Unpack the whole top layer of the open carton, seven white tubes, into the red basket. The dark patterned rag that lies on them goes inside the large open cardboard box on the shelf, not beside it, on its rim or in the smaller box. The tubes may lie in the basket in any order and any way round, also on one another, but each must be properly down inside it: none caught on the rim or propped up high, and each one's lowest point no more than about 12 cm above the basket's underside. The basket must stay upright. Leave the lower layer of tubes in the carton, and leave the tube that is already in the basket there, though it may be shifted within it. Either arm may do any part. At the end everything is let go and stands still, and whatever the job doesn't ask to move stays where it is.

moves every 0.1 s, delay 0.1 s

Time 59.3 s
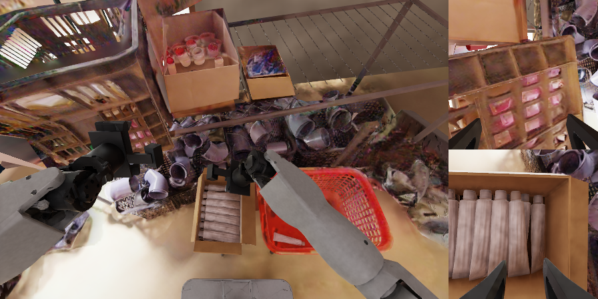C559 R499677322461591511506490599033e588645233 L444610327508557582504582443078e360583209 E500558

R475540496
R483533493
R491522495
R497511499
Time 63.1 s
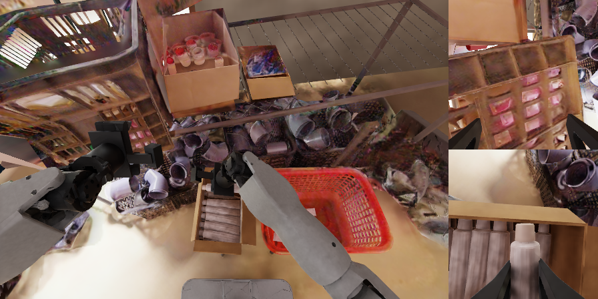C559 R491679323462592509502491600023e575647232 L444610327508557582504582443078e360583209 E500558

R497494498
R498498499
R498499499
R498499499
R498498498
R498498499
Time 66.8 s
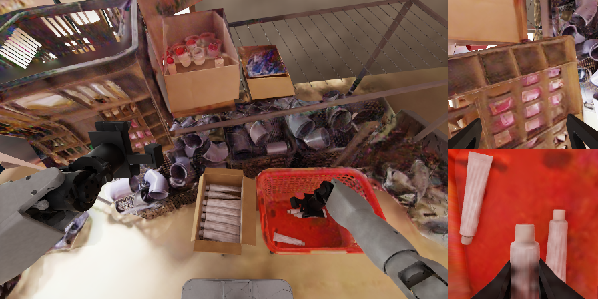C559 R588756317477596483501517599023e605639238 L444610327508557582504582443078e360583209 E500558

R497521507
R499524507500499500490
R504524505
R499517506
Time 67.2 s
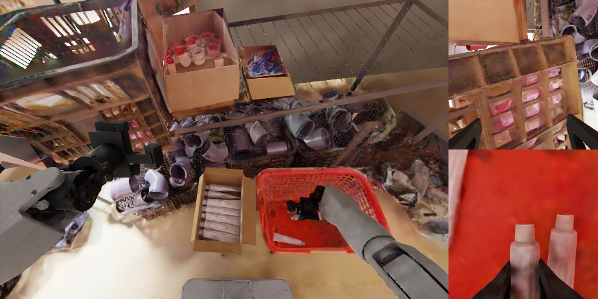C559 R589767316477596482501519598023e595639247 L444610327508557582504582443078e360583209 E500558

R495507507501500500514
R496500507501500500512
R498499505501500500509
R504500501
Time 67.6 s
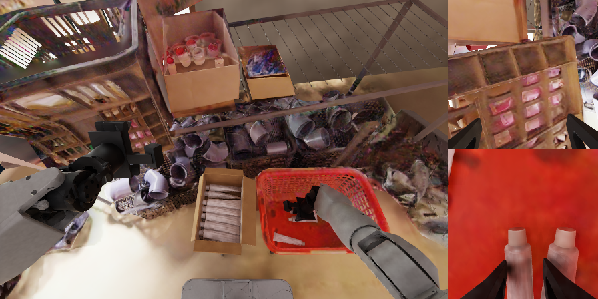C559 R585768318476596483500518598033e589638253 L444610327508557582504582443078e360583209 E500558

R504500501
R503500502
R503500501
R501500502
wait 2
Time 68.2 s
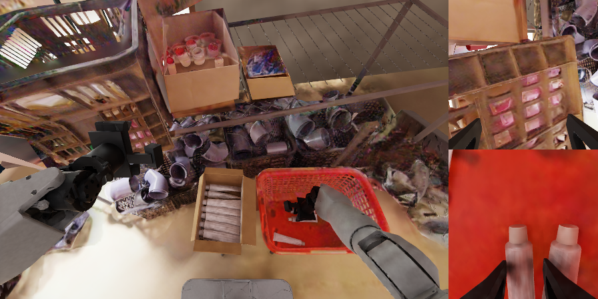C559 R586768319476596483501518598033e590638253 L444610327508557582504582443078e360583209 E500558

hold
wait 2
R500489500
R500479500
R502468498
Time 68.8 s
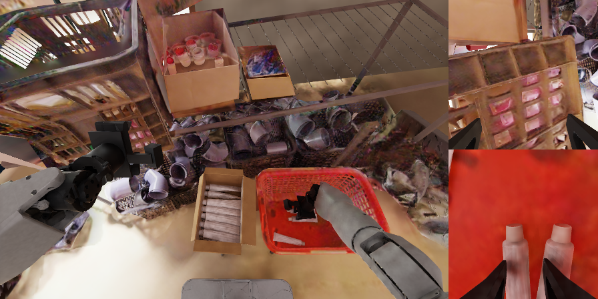C559 R584763322476596485500516599033e593638249 L444610327508557582504582443078e360583209 E500558

R507479490500500500500
R507474488
R503459491500500501500
R498466495
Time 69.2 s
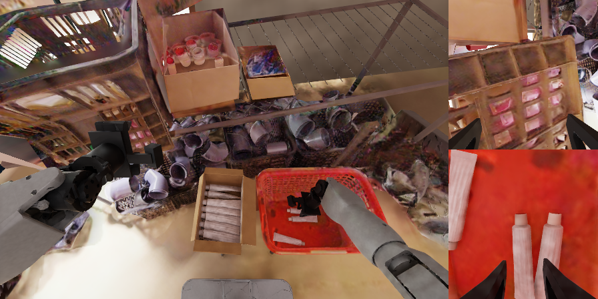C559 R584750320476596484500516599033e605638238 L444610327508557582504582443078e360583209 E500558

R503462496502500502500
R504449494501501502500
R499436495502500503500
R503437494502500501500
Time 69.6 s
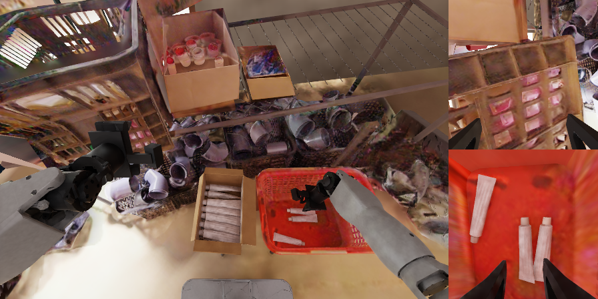C559 R584728321472595489500512599033e617635229 L444610327508557582504582443078e360583209 E500558

R501438494502500502500
R496439493502500503500
R491439493502500502500
R481442492502500502500
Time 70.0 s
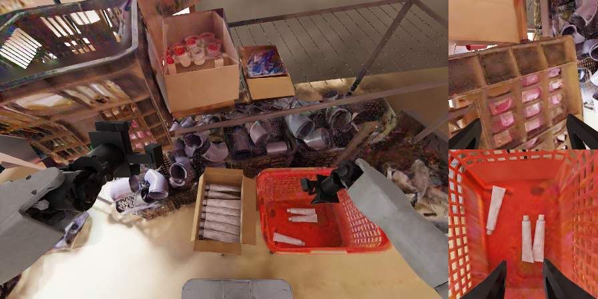C559 R583703321470595492501508600033e627630223 L444610327508557582504582443078e360583209 E500558

R472444492502500503500
R461452492502500504500e508494499
R451458492502500504500e502498504
R444468492502500503500
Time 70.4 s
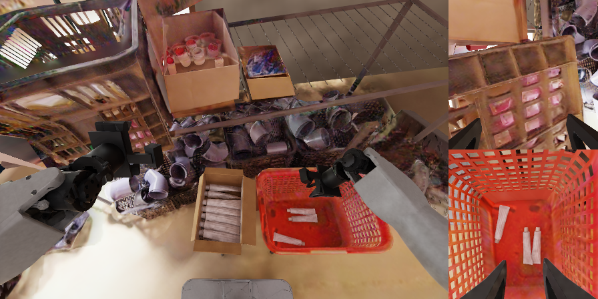C559 R569683318466594496502506600033e630629222 L444610327508557582504582443078e360583209 E500558

R440473495502501503500
R433482495502501504500
R430488493501501504500
R430491493501501503500e468517514
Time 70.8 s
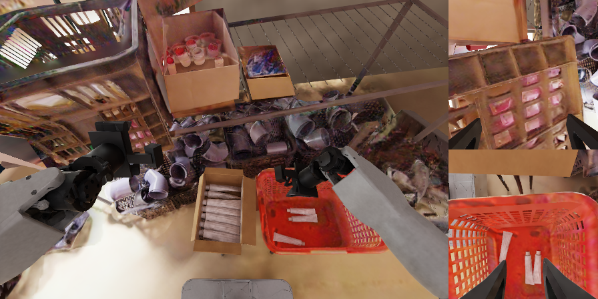C559 R545676316463593499504503600033e622633225 L444610327508557582504582443078e360583209 E500558

R431490495501501504500e465516515
R432489498502501504500
R432490498502502504500
R432495495501501503500
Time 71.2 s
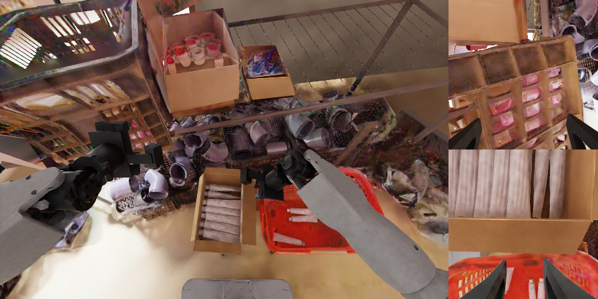C559 R519673314460592502507501600033e608639230 L444610327508557582504582443078e360583209 E500558

R434500495501501503500
R446516498e446518493
R455528498e446517484
R464539495e454514480
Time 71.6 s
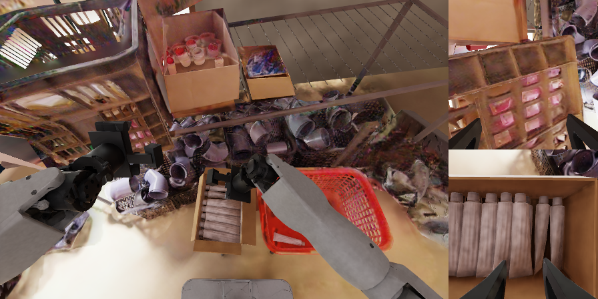C559 R499676317459591506509497600033e591645231 L444610327508557582504582443078e360583209 E500558

R471544489497500502500
R483533492
R493524495
R497511497e489503491
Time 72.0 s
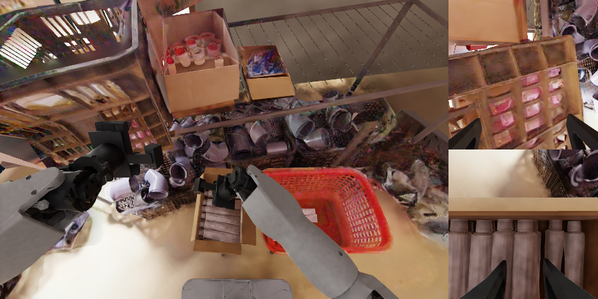C559 R491691313458591504508500600033e580648226 L444610327508557582504582443078e360583209 E500558

R498503498e491502493
R496499497
R496501494
R498501495
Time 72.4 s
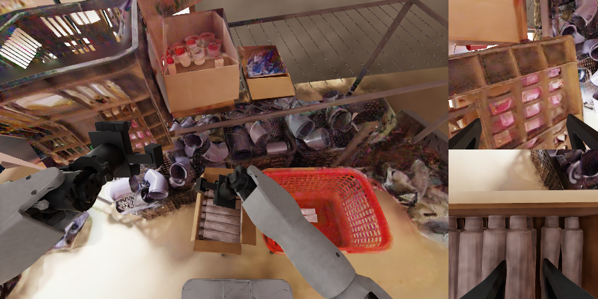C559 R491691315459591505509499600033e578648225 L444610327508557582504582443078e360583209 E500558

R498501495
R498501496
R498500498
hold
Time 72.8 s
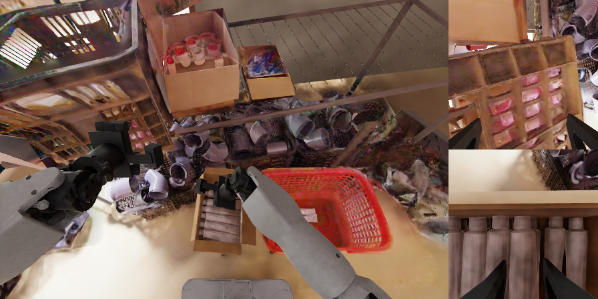C559 R491692314458591504509500600033e578648225 L444610327508557582504582443078e360583209 E500558

hold
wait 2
R500505501
R500509502500498500500
R500511503
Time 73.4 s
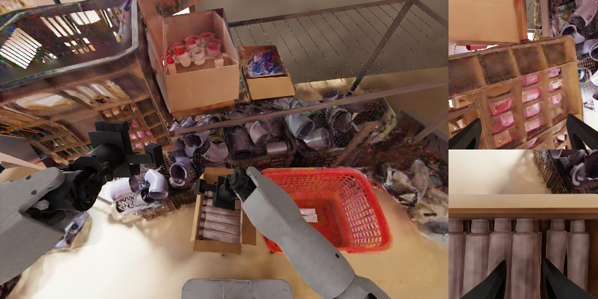C559 R490692314457590503507500600033e577648225 L444610327508557582504582443078e360583209 E500558

R500512505e489502497
R499511505e487502495
R497512503
R498512500
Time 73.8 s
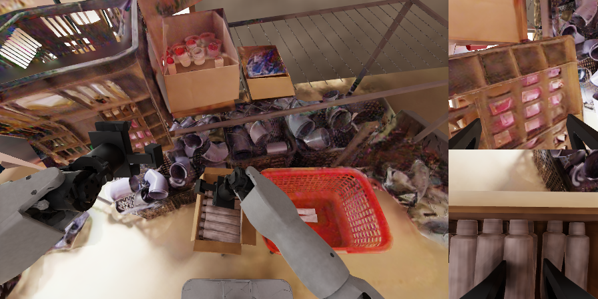C559 R490696316457590503506500600033e574649224 L444610327508557582504582443078e360583209 E500558

R501511501
R501508501
R501505500
R501503499500500500476e494501495
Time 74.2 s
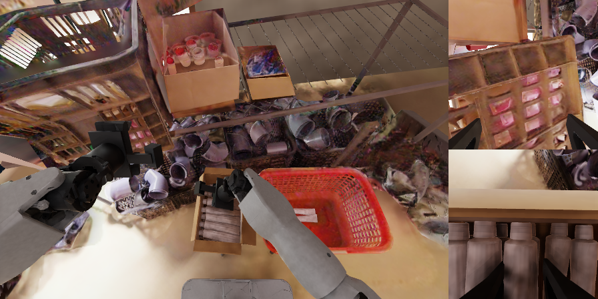C559 R489699316458591503506500600033e573649224 L444610327508557582504582443078e360583209 E500558

R501503500500500500476e494501496
R500503499500501500486
R501501501500500500487
R502501501500500500487
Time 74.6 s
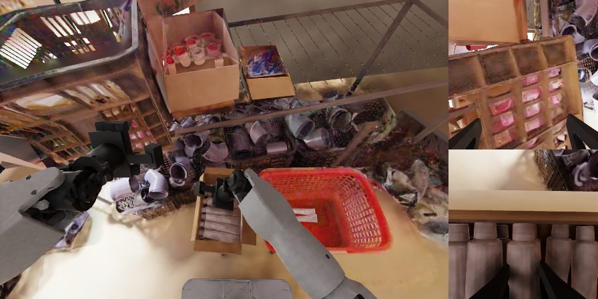C559 R489699316457590503506500600024e572649223 L444610327508557582504582443078e360583209 E500558

R502493501
R501484500
R501472499
R501463502
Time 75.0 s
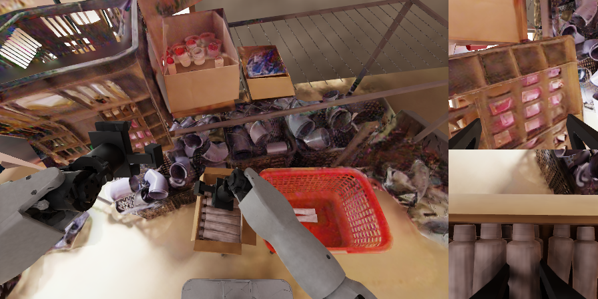C559 R489695314457590502507502600024e572649223 L444610327508557582504582443078e360583209 E500558

R501462503
R501461506e498499507
R501468505e494500504
R501475504
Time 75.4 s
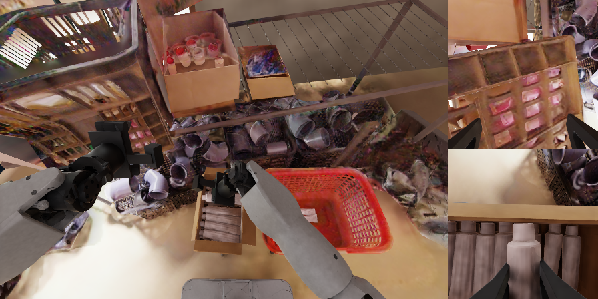C559 R490681315458591502506501600024e574648225 L444610327508557582504582443078e360583209 E500558

R500486502
R500494502
R500496503
R501497502
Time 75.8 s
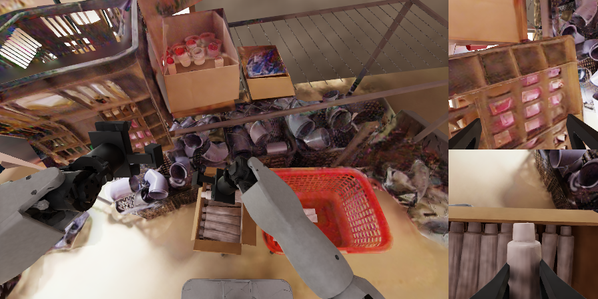C559 R490679314457590502506501600024e573648225 L444610327508557582504582443078e360583209 E500558

R501497503
R500497503
R500497502
hold
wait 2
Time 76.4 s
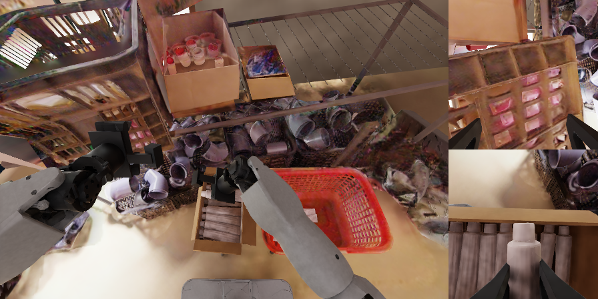C559 R490678315457590502506501600024e574648226 L444610327508557582504582443078e360583209 E500558

hold
R511497500
R521493499
R539492499500500499490
R552493498
R562499498497499498490
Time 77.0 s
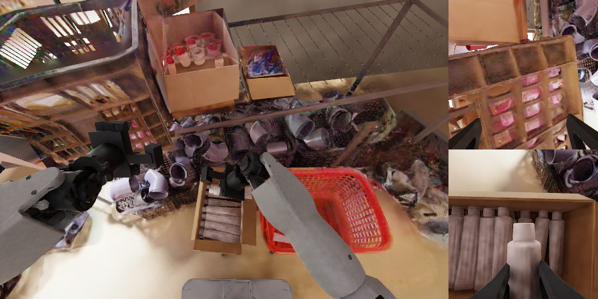C559 R502673316457590503507500600023e582647225 L444610327508557582504582443078e360583209 E500558

R566504498496498497490
R568506500496498496490
R569509500496499496490e556483500
R568509499495498496490e560479502
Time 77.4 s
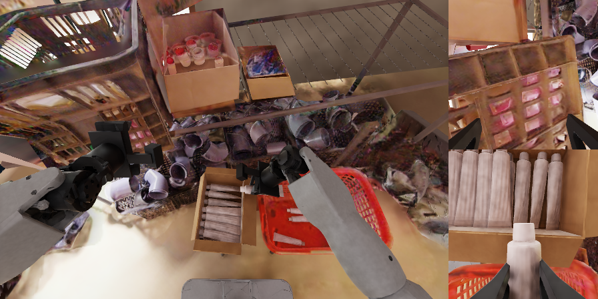C559 R528673317460591497505505600023e599643224 L444610327508557582504582443078e360583209 E500558

R574509501496498496490e561475503
R579510504496498495490e558473502
R582512507496499495490e555471502
R577521505495499495490e547472501
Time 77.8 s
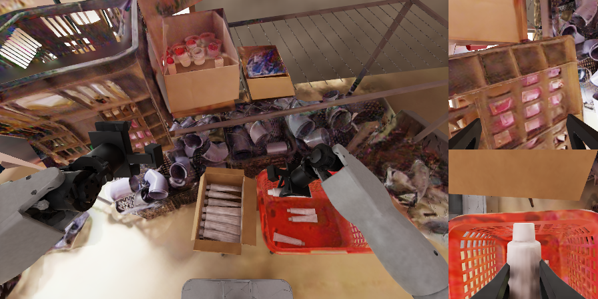C559 R553677316463592490502512599023e618635224 L444610327508557582504582443078e360583209 E500558

R571528503495499495490
R560539500495499495490
R548547498495499497490e516488503
R532557494494499498490e507494506
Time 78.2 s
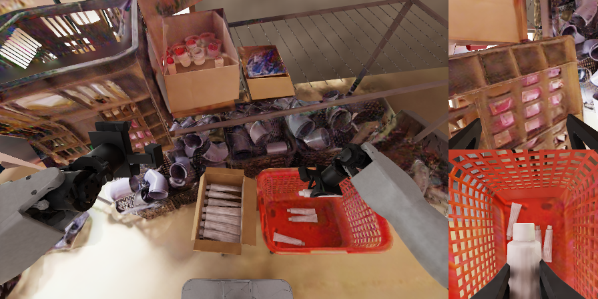C559 R577691317468593484501517598023e629629225 L444610327508557582504582443078e360583209 E500558

R528562493494499497490
R520562498496500497490
R506564497496500498490
R497567493495499499490
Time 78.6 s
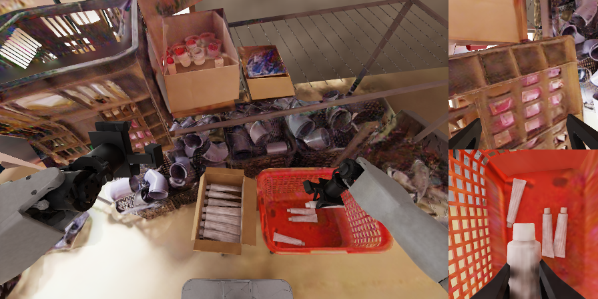C559 R588716314473593476501525597023e625630228 L444610327508557582504582443078e360583209 E500558

R495567493496499499490
R497565496496500499490
R498564496496500499490
R497561497497500499490
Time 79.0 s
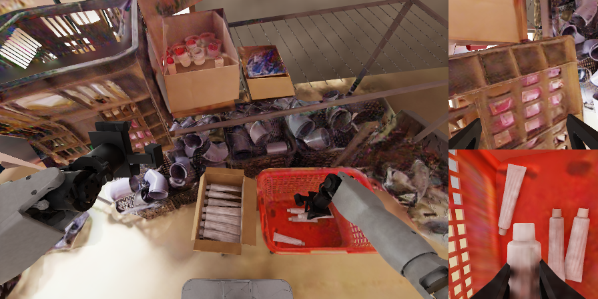C559 R588743311476592470501531595023e612636235 L444610327508557582504582443078e360583209 E500558

R496553498497500499490
R495533499
R494524502
R496527502500500500490
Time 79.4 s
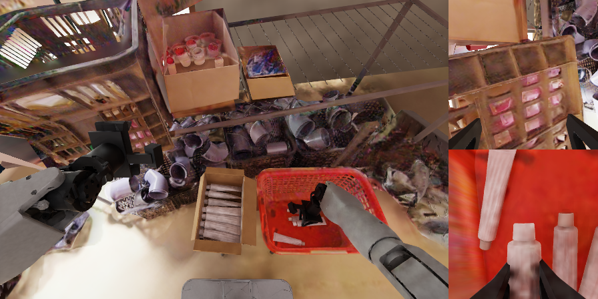C559 R586760310476592468500533594023e598638247 L444610327508557582504582443078e360583209 E500558

R501526500
R496520501
R492510503500499501514
R492501505500499501511
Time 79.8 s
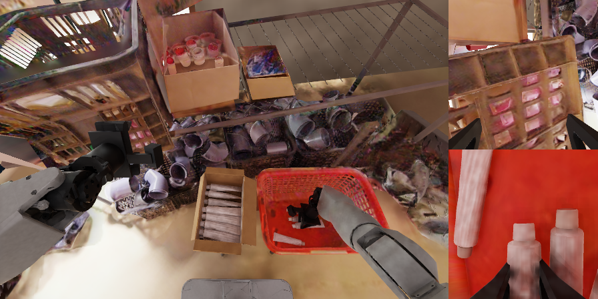C559 R588768309478591466501535594025e588636256 L444610327508557582504582443078e360583209 E500558

R494499503501500501508
hold
R504502497e501500501
R503504495e498499502
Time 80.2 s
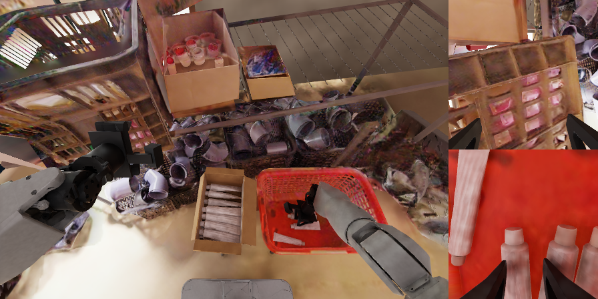C559 R586767312477592468501533594033e586636258 L444610327508557582504582443078e360583209 E500558

R500503495e498499502
hold
R498499502e499499504
Re498498505
